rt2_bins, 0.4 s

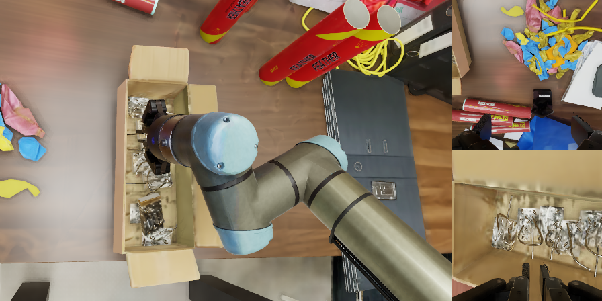R 429 102 124, 20 17 -97, -96 -17 -23, 13. L 376 372 437, 48 2 -87, -3 100 0, 88. Camera 275 228 849, 18 -37 -91, 2 -93 38

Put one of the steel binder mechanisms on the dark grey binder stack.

0 137 135 89 128 128 128 219 128 128 128 128 128 128 0
